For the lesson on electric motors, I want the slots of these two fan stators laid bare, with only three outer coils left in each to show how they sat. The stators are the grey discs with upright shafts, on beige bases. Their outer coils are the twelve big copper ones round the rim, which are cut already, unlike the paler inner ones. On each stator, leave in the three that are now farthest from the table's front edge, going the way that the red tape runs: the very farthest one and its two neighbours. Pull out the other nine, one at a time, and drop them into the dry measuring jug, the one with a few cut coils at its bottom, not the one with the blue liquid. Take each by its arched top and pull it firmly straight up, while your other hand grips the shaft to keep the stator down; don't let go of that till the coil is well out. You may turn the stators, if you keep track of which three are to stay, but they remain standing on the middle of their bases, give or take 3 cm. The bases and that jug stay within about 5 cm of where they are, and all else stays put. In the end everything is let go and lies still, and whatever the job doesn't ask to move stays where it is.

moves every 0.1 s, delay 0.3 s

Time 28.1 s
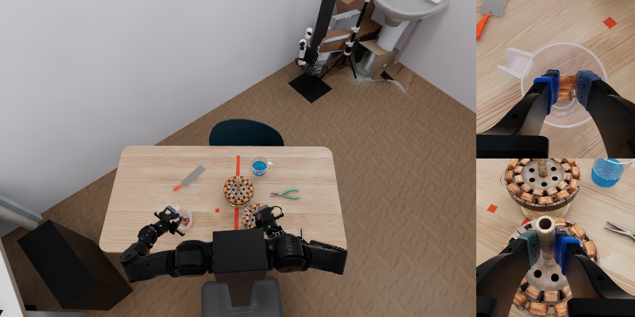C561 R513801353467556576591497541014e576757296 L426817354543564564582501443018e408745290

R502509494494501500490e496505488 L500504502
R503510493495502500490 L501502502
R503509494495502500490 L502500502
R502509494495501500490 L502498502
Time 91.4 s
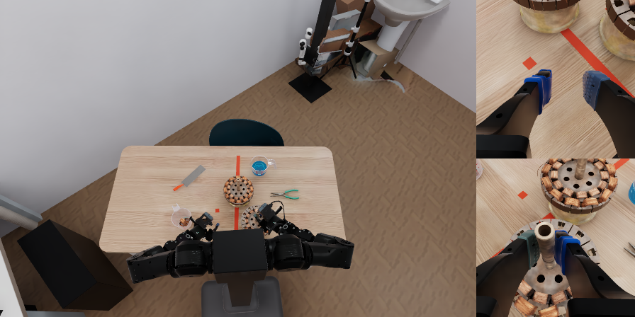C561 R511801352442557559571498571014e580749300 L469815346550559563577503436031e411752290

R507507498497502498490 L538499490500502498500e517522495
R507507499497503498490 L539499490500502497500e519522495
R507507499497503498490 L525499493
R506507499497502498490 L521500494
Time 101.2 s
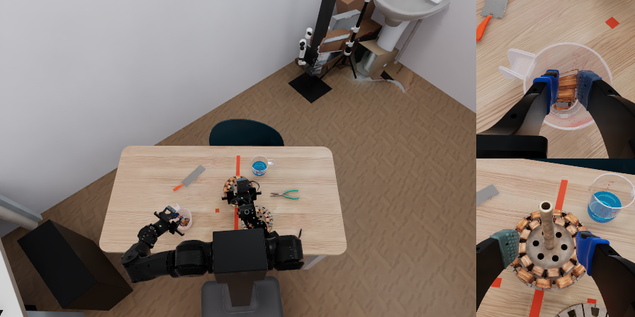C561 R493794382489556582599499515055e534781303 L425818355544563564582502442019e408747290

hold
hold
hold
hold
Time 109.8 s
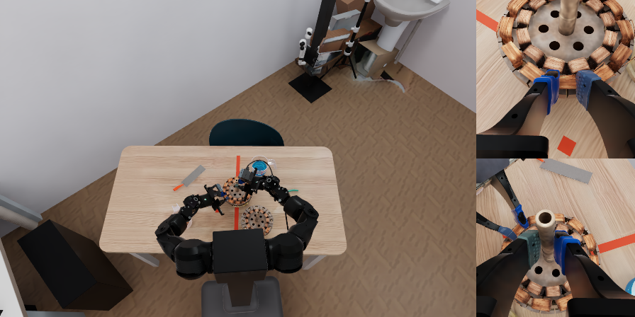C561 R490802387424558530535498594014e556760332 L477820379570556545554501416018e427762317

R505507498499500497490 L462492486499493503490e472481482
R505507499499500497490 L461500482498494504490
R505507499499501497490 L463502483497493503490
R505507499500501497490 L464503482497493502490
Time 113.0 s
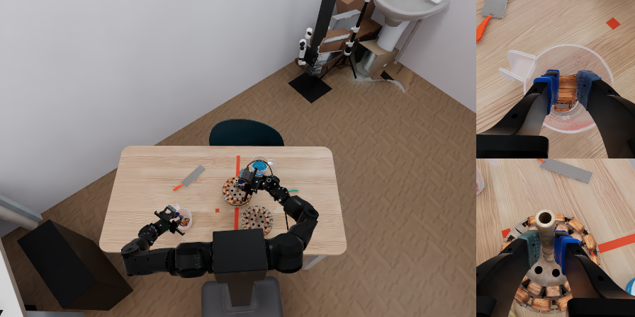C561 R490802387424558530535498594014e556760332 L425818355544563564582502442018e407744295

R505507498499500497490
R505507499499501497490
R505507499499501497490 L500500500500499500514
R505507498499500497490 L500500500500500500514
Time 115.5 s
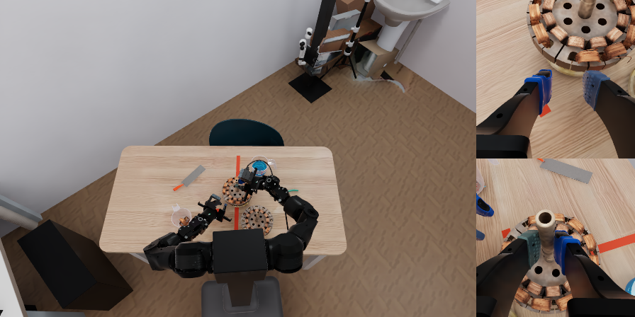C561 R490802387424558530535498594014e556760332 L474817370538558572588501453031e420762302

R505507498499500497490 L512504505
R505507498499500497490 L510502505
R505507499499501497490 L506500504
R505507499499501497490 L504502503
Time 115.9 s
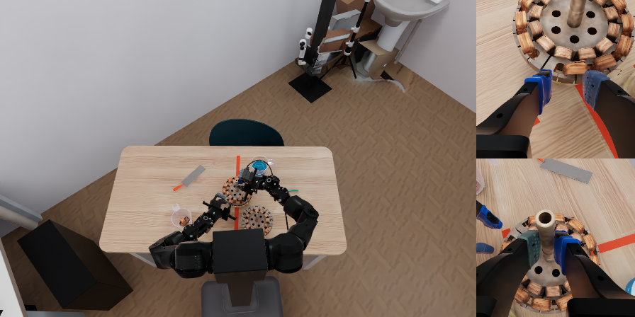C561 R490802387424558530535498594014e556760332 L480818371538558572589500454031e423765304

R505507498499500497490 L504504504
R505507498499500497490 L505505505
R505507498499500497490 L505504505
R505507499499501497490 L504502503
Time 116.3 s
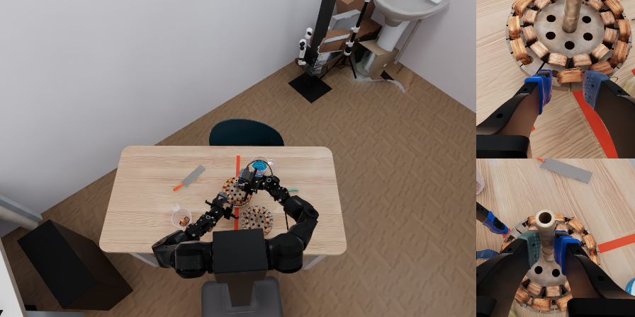C561 R490802387424558530535498594014e556760332 L481819373538558573589500454031e425767305

R505507499499501497490 L503500501
R505507498499500497490 L502499501
R505507498499500497490
R505507498499500497490
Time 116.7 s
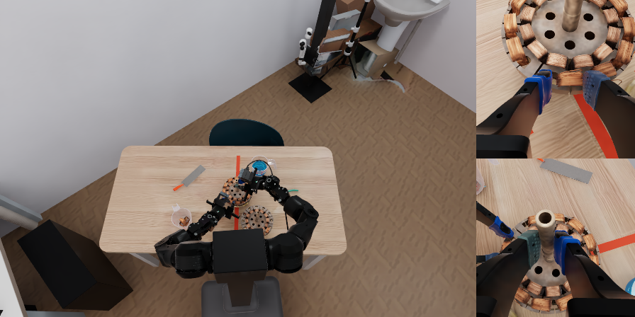C561 R490802387424558530535498594014e556760332 L482820374537558572589500454031e427768306

R505507499499501497490
R506507499499501497490
R505507498499500497490
R505507498499500497490
R505507498499500497490 L500501500
R505507499 L500503501
R505507499499501497490 L500503501
R505507499500501497490 L501502500
R505507498499500497490 L501502499500500500470
R505507498 L501502498500500500470
R505507498 L499501499499500501483
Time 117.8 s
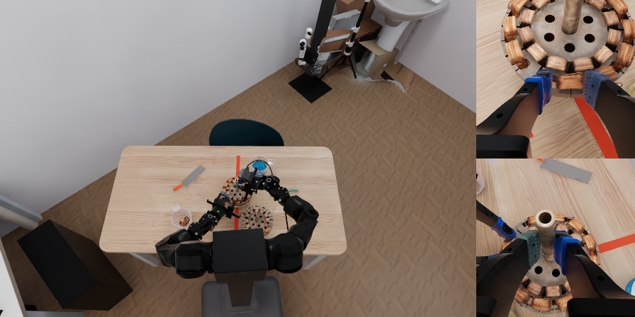C561 R490802387424558530535498594014e556760332 L482821374537557573589501454031e427768307

R505507499499501497490 L499501499499500501483
R506507499499501497490 L500496501501500500483
R506508498499500497490 L501493503502500499490
R507510497499500496490 L504485508506500498490
R509513497499500494490 L507478511509501496490
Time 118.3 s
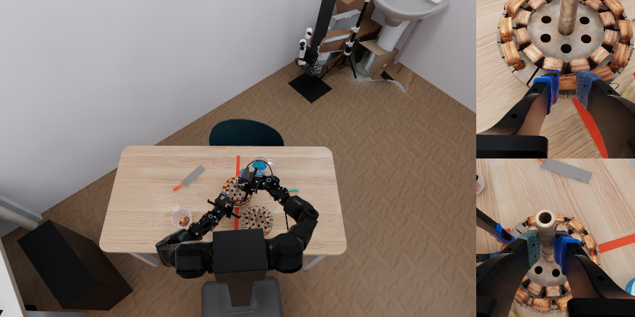C561 R490802387424558530535498594014e556760332 L483821374538557573588501453018e428768307

R508513496498500494490 L507472510508501496490
R508512496498500495490 L505466510508501496490
R507509497499500496490 L491471502504501498490
R505506499499501497490 L474484491499501501490
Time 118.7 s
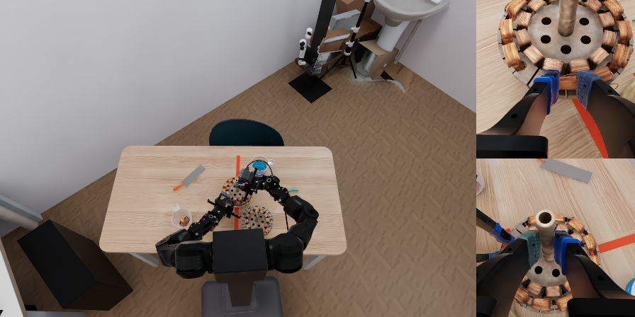C561 R490802387424558530535498594014e556760332 L484818375539554575588502453018e426767306

R499495502501501503490 L463494487497501502490
R494484506502501508490 L461501486497501502490
R489474508504501513490 L460504486497501503490
R486465512505502516490 L461504486497501503490
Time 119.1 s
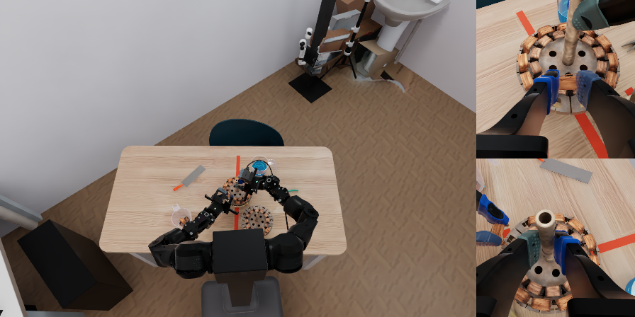C561 R490802387424558530535498594014e556760332 L479808375542550576587501450018e421763304

R486460511505506516490 L461504486497501502490
R486452512506511516490 L460504487497501502490
R485455509507515516490e509498495 L459504487497501503490
R484460507508517515490e507501493 L458505487497500503490e490483486
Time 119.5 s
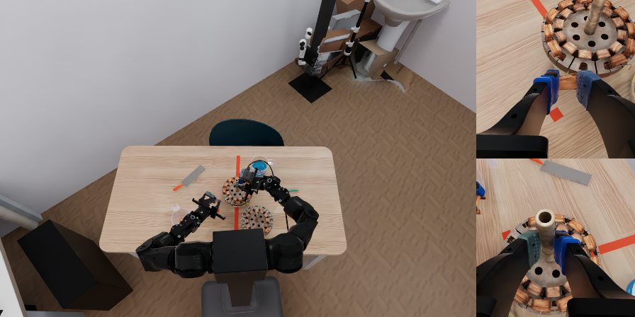C561 R490801388424556532538499592014e557761331 L465809369544553573585501448018e413755299

R484466504507516513490 L459505487497500503490e491484487
R487470505507516511490 L460506486496501503490
R487469508508517511490 L461505485496501503490
R488465511510518511490 L460504487497501503490
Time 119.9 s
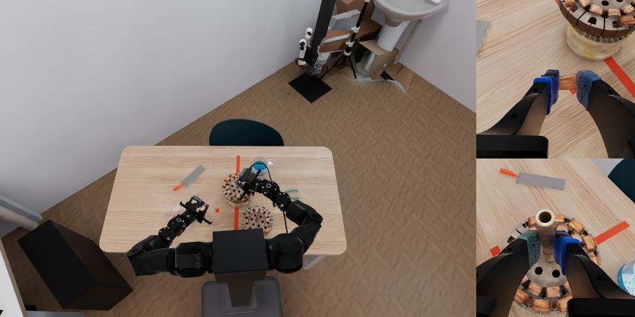C561 R491798389433553552560497580014e559762328 L451810365544556570584501446018e409748295

R486463511510517510490 L464504488497501502490
R485463510510516509490 L467504490498500503490
R485463511511516509490 L475504491498500502490
R486462512512516508490 L479505492498501502490
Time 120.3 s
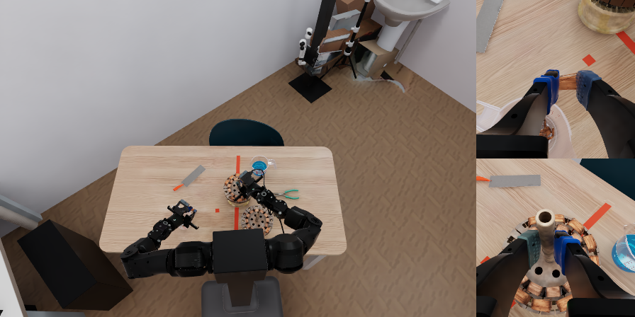C561 R492799389450553568579496561014e558765325 L438812360545559567583501444018e407744293

R488462512513516507490 L484505494
R490463512513516506490 L486505495
R489465511513513506490e477514496 L491505496
R488465510513510506490e475516492 L493507496
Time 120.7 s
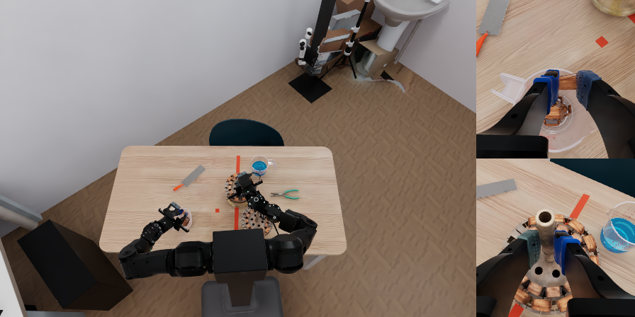C561 R493798390471553579592494538014e554769323 L430814357544561565582502443018e406742292

R488476509511506507490 L496507497
R490489507508502506490 L497507497
R494494504504500505490 L499506498
R497491505502500504490e491508490 L500505499
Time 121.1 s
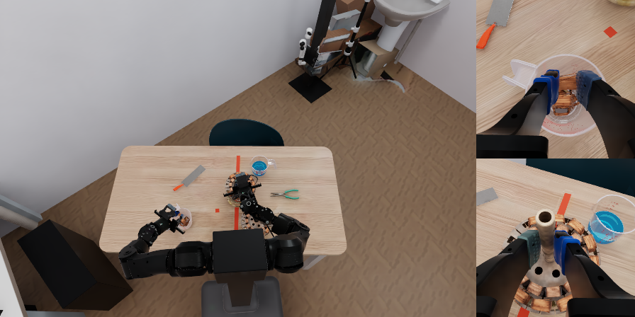C561 R492798390483552584597493524014e548773321 L426815356543562565582503443018e407743292

R498492503501500504490e490509488 L501504499
R498495501501501504490 L501503500
R497497499500501503490
R496498499499500502490
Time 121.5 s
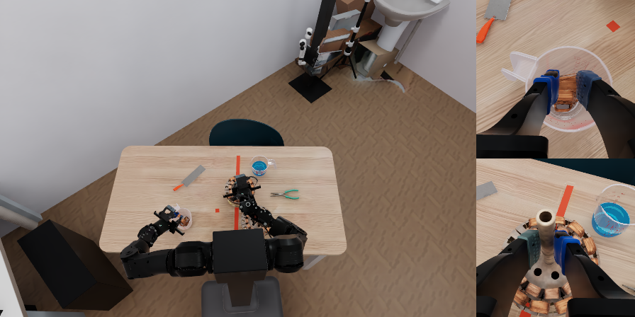C561 R492801389483555582597495524014e546775319 L425817355543562565582502443018e407744293

R497498499499500502490e490506490
R497500498498499502490e488508487
R496502497498500503490
R495499498500500503527
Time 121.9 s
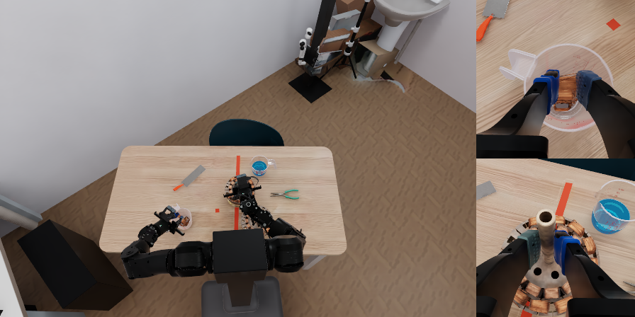C561 R493801389484556581597496523014e545776316 L425818355543562565582502443018e407745293

R495496500501500503527
R495495501501499503521
R495493502502500503500e493503496
R496493502502500503500e493503496
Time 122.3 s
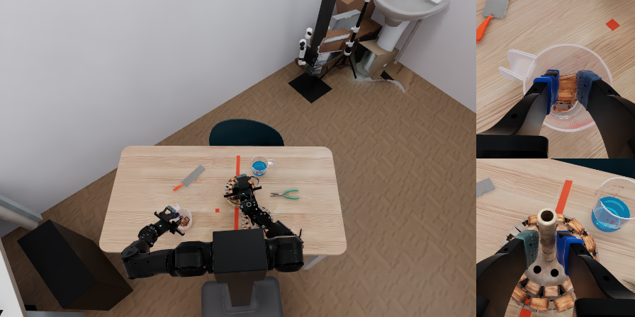C561 R493802389484557580597496523027e542778313 L425818355544562565582502443018e407745293

R496495501501501504500
R496495501501500503500
R496494502502500503500
R497495503
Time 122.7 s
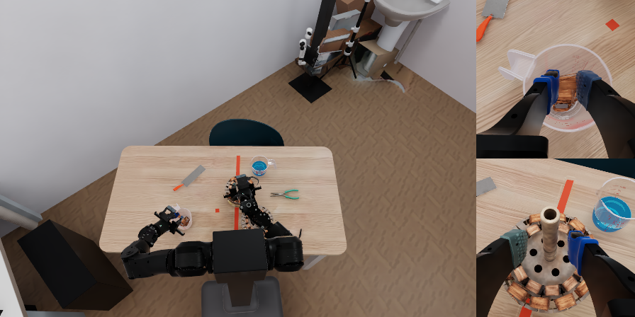C561 R493802389483557580597496523040e541778312 L425818355544562565582502443018e407745293

R499496502
R499498501
hold
hold
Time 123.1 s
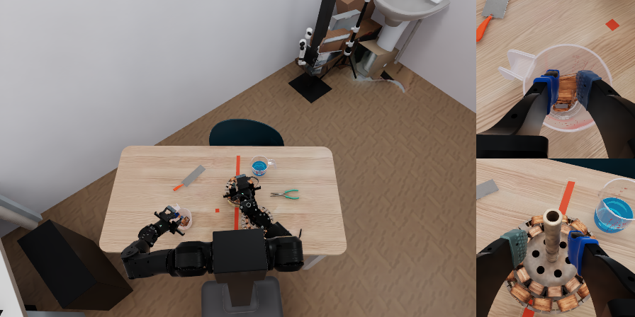C561 R492801389482556581597497523040e541779312 L425818355544562565582502443018e407745293

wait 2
R500500500500496500500 L500500500499500500514
R500500500499491500500 L500500500499500500514
R502499501500486499500 L505494502500501500512
R505499502501483499500 L510488504
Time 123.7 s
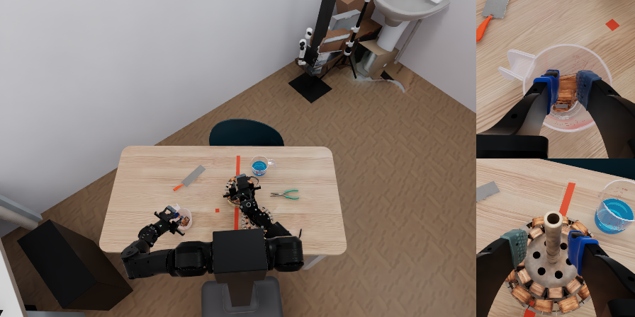C561 R491801389479556580597499526040e542778312 L426818355544562565582501443019e407745293

R504498503501482499500 L521488509501504500500
R504498504501482498500 L527491514501506500500
R505498505501482498500 L533494517502506499500
R505498504501481499500 L536496519503506498500
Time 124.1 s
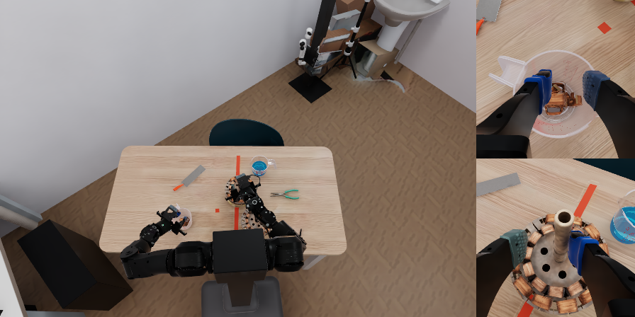C561 R490801388461557572588500548040e546776314 L430816355546563563581500441031e407745293

R505498504501482499500 L537497518502507498500
R505499504501482499500 L537497518502507498500
R504499504501482499500 L538497518502507498500
R505499504501482498500 L538497518502507498500
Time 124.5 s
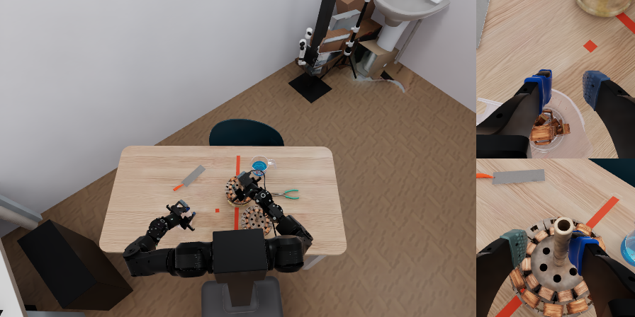C561 R490801388442556559571500570040e551773318 L442816361551562559575501434031e409748296

R505498505501486498492 L538497518502507498500
R505498506501489499492 L537498517502506498500
R503499504501493499485 L535499517501506499500
R503500504501496498489 L535499516501506499500
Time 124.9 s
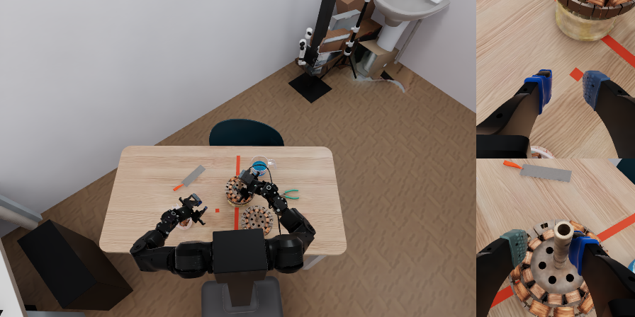C561 R490801388429556543551499586037e553770323 L455815368558559556569501428031e413754301

R502500502500498499472e505492508 L532498516501506499500
R501500501500499499477e507491507 L528499513501506499500
R501502498500498499487 L522500512501504499500
R501502498500498499487 L518501510501503499500
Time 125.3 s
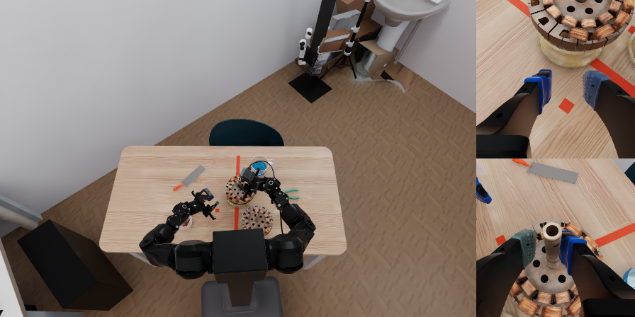C561 R491800389427556539546498589019e553768326 L467815373562558552564501423031e418758307

R503507496499498497487 L513502507
R505511496498499495490 L510502505500502500500
R506514495497499494490 L507502504
R505511496498500495490e506492504 L506502504
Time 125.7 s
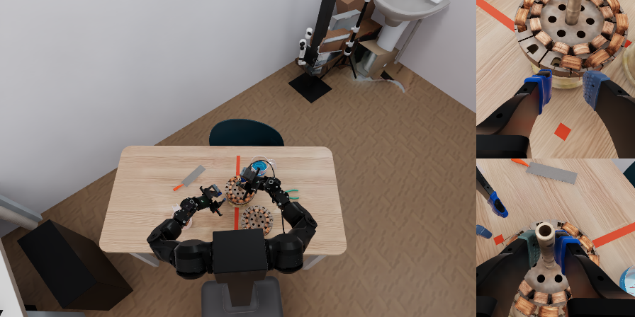C561 R491800390427556538545498589014e554766327 L475816377566557550560501420031e423761312

R505510496498500495490e507492505 L506503503
R505510496499499495490 L506504503
R505510496499499496490 L506504503e504498509
R505510496499499496490 L505504504e503497509
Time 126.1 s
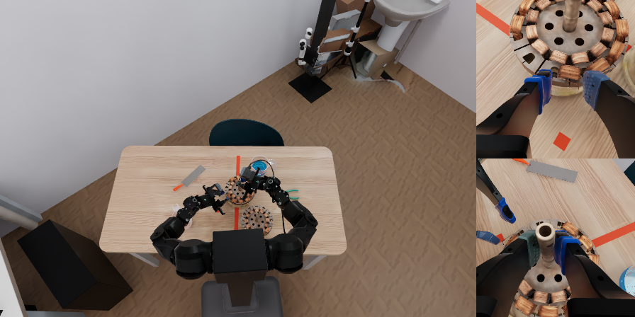C561 R491800390428557538545498589014e555765328 L477817379566557549559501419031e425762314

R504510496498499496490 L504503504
R504510496498500496490 L502501504
R504510496498500496490 L501500502
R504510496498500496490e503496502
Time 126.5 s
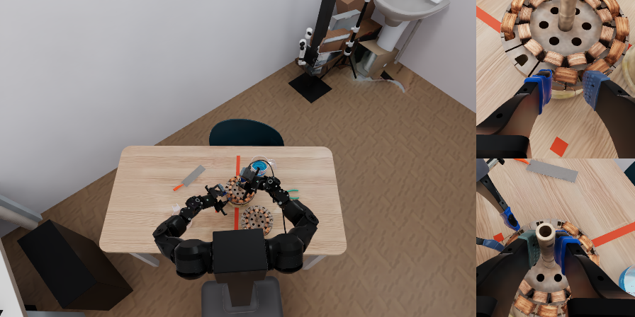C561 R491800389427557538545497589014e555764329 L479819379566558548558501419031e426762316

R504510496498500497490e503496502
R504510496499499497490
R504510496499499497490
R504510496498500496490
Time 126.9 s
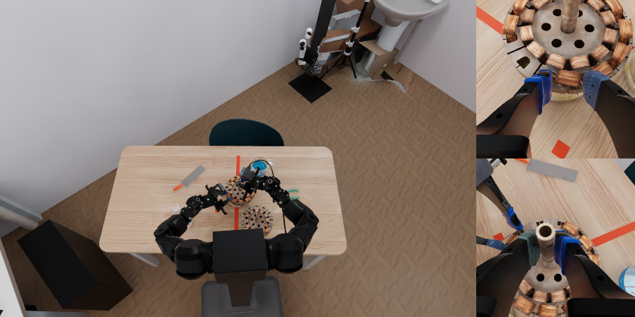C561 R491800390428558538545497589014e556763329 L479819380566558548558501419031e427762317

R504510496498500496490
R504510496498500496490
R504510496498500497490 L502502501500501500500
R504509496498500497490 L504505502
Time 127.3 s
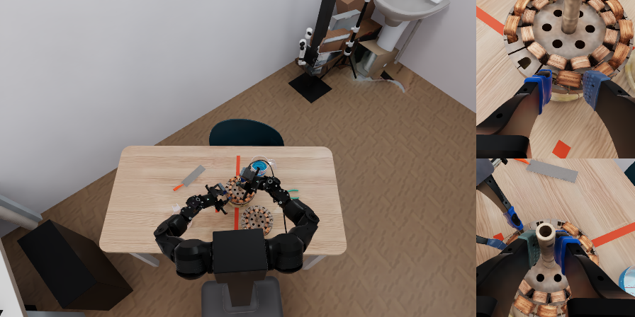C561 R491800390427557538545497589014e556763329 L479819380566558548558501419031e427762317

R504509496498500497490 L503505501
R504509496498500497490 L502504500
R504509496498500497490 L500503500
R504509496498500497490 L500503500
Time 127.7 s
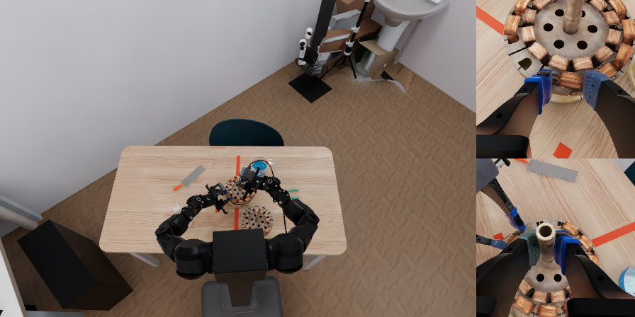C561 R491800390427557538545497589014e556763329 L480820381566557548558501419031e428763318

R504509496498500497490e504495503 L501502498500501501470
R504509496498500497490e504494503 L501501497500501501470
R504509496499500497490 L499501500500500501482
R504510496499499497490 L498501500500499501483
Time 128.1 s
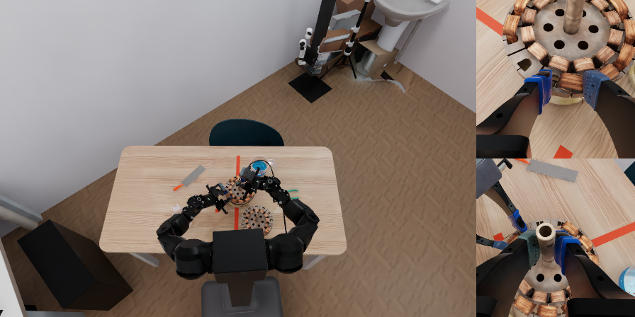C561 R491800390427557538545497589014e556762330 L481821380568556547557500418019e429763318

R504510496498499496490 L500496502501499499483
R504510496498500496490 L501492504502499498490
R506512495498500495490 L506484507504499494490
R507515494497500494490 L510477511505498490490
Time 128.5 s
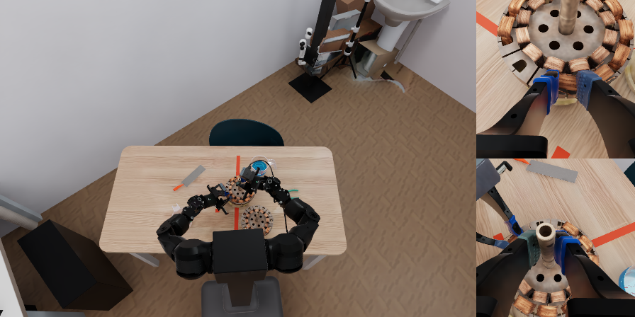C561 R491800390427557538544497590014e557761330 L481821380567557547557501418019e428763318

R507515494497500494490 L509470510505499491490
R507515494497500494490 L508465509504499492490
R505512495498500496490 L496467503503498495490
R504509496498500497490 L477484491500496502490
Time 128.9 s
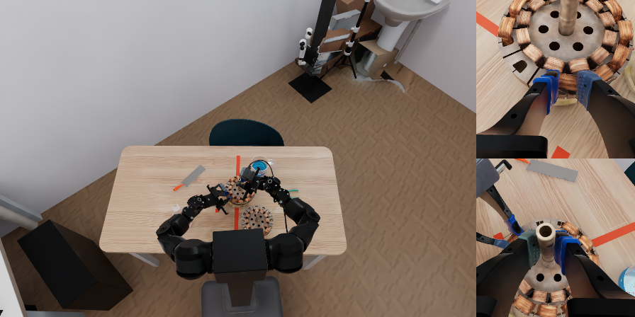C561 R491800389428558538544497590014e557761330 L481818381569554548558500418019e427763317

R504509496498500497490e503496502 L464495486499494504490
R504509496498500497490 L463502483498495503490
R504509496498500497490 L463505483497494503490
R504509496498500497490 L465505483498494503490
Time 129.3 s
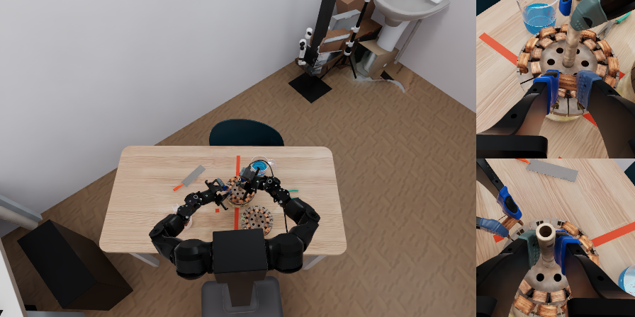C561 R491800389428558538544497590014e557761330 L478807381569549553561501421019e422759314

R504509496498500497490 L466504483498494503490
R504509496498500497490 L465505482497494503490
R504510496498500497490 L465504483498494503490
R504509496498500497490 L465505483498495503490
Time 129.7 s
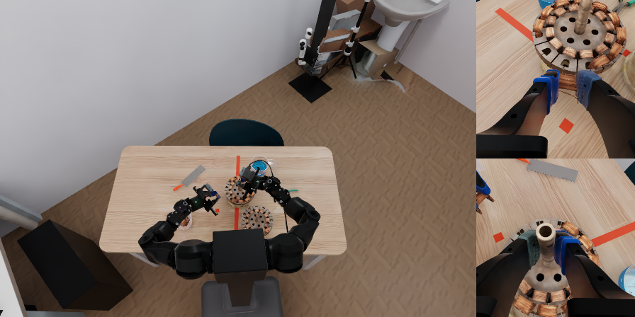C561 R491800390428558538544497590014e557760331 L465809375563553557567501425019e415755307

R504509496498500497490 L466505483497495503490
R504510496498500497490 L465504483497494503490
R504509496498500497490 L466504483498494503490
R504509496498500497490 L466504482498495503490
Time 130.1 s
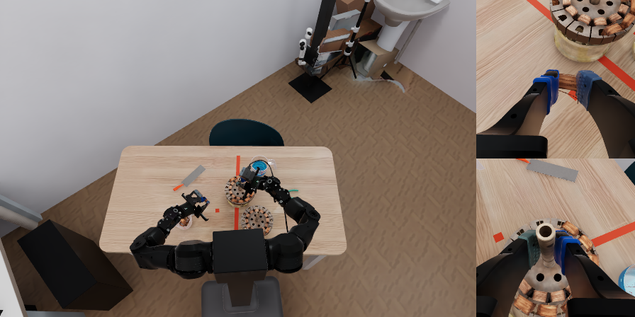C561 R491800390428558538544497590014e557760331 L454810369558556560571501430019e411750301

R504509496498500497490 L466504482497495502490
R504509496498500497490 L465505483497494503490
R504509496498500497490 L477504489497496503490
R504509496498500497490 L481505489498497502490
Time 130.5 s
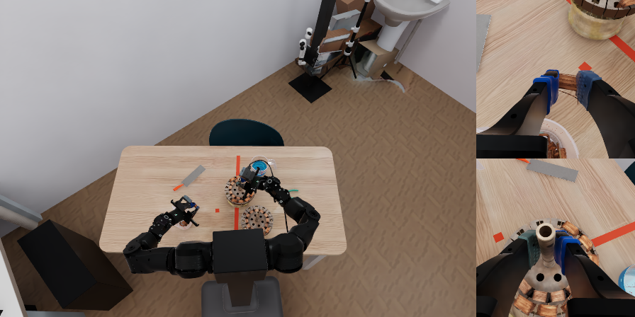C561 R491800390428558538544497590014e557760331 L441811363552558563577501436019e408745296

R504509496498500497490 L480504490498497501490
R504510496498500497490 L478506488497497502490
R504509496498500497490 L486504493499498502490
R504509496499500497490 L490505494499498501490
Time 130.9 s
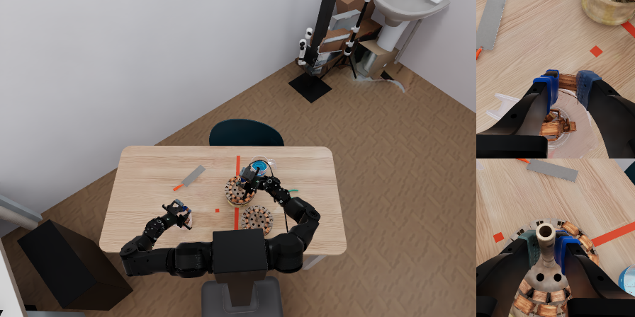C561 R491800390428558538544497590014e557760331 L433812359548560564580501440019e407742294

R504509496498500497490 L491506494
R504510496498500497490 L491507494
R504510496498500497490 L493506495
R504509496498500497490 L496507496
